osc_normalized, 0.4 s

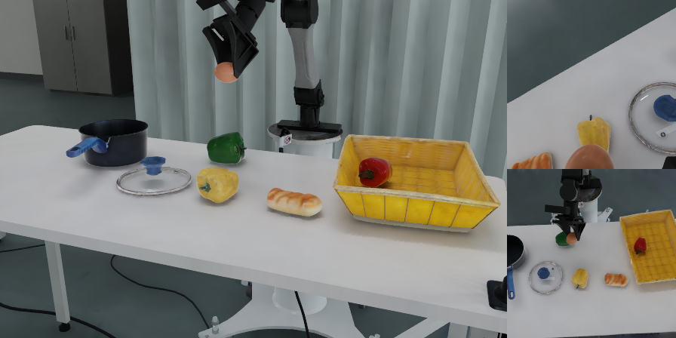R 516 -80 247, 76 -19 -62, -45 -85 -29, 41. Camera 1599 301 441, -90 -27 -34, -29 96 0

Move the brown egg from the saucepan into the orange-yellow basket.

[0.040, 0.269, -0.099, 0.016, 0.014, 0.095, 0.05]
